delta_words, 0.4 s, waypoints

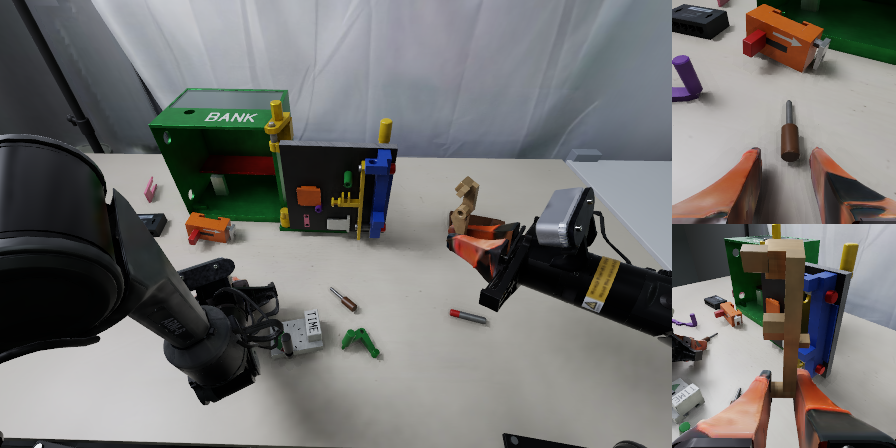R 163 290 271, -71 24 67, 69 3 72, 15. L -201 464 311, -35 49 80, 92 0 40, 32. Camera 481, 0 70 72, 100 0 0

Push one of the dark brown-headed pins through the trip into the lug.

R right 0 tipaway 0 close 15 L down 5 away 5 tipnear 1 tipright 1 close 1
